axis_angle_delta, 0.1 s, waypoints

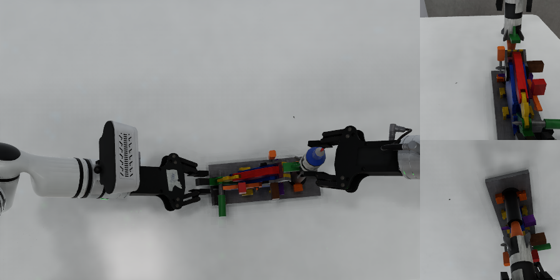R 317 -106 165, 17 69 -71, -97 24 0, 39. L 311 68 52, 2 -82 -58, -100 -3 0, 24. Camera 168 60 929, 24 -1 -97, -6 -100 0

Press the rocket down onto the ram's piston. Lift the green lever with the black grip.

right position: 0.1 0.5 -0.2; rotation: 0.02 0.27 0.96 0.9; gripper: 0.0
left position: 0.1 -0.1 0.0; rotation: -0.76 -0.50 -0.42 0.7; gripper: 0.0
